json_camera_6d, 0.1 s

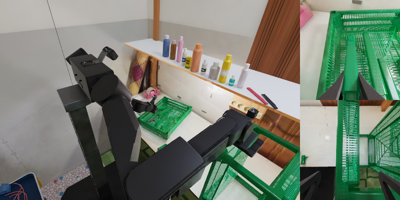R 323 157 587, 40 54 74, 60 45 -66, 99. L 51 71 1313, 54 13 83, 75 37 -55, 21. Camera 900, 0 -83 -56
{"right": {"position": [0.323, 0.157, 0.587], "rotation": [0.694, -0.706, 0.142, 0.598, 0.455, -0.660], "gripper": 0.099}, "left": {"position": [0.051, 0.071, 1.313], "rotation": [0.379, -0.921, -0.095, 0.754, 0.367, -0.546], "gripper": 0.021}}

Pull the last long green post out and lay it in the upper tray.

{"right": {"position": [0.323, 0.157, 0.587], "rotation": [0.694, -0.706, 0.142, 0.598, 0.455, -0.660], "gripper": 0.100}, "left": {"position": [0.051, 0.086, 1.314], "rotation": [0.422, -0.906, -0.027, 0.753, 0.367, -0.546], "gripper": 0.000}}
